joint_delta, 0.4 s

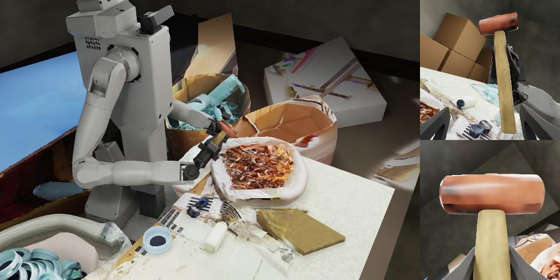R joints 11 -32 10 110 -69 -15 52, 454 -118 276, 33 85 41, 84 -7 -54, 29. L joints -20 14 -9 -107 44 7 57, 403 36 181, 40 -84 37, -86 -20 47, 69. Camera 886 -1454 1222, -28 78 -56, 94 34 0

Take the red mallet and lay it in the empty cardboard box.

R469548544473508526529471 L517492486522519500534501
